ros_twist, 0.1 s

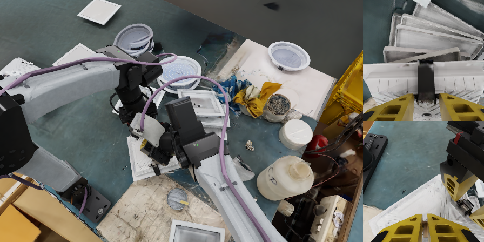R 210 199 138, -22 72 -66, 96 26 -4, 4. L 254 239 102, -11 -28 -95, 77 -64 10, 24. Camera 95 1 689, 37 26 -89, 57 -82 0

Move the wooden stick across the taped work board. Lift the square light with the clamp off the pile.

right_twist: {linear: {x: 0.002, y: 0.004, z: -0.029}, angular: {x: 0.00, y: 0.00, z: 0.00}}
right_gripper: {position: 0.000}
left_twist: {linear: {x: 0.000, y: 0.000, z: 0.000}, angular: {x: 0.00, y: 0.00, z: 0.00}}
left_gripper: {position: 0.000}
